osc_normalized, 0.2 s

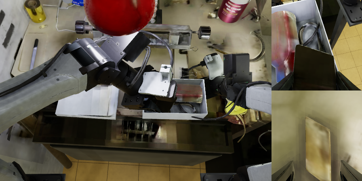R 343 -252 7, 53 20 -83, 35 -94 -1, 55. L 208 -65 177, -15 -67 -72, -96 26 -4, 50. Camera 3 1 705, 40 -1 -91, -1 -100 1

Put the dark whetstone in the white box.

[-0.002, -0.004, -0.002, 0.000, 0.000, 0.000, -0.14, -0.006, -0.001, 0.004, 0.000, 0.000, 0.000, 0.19]
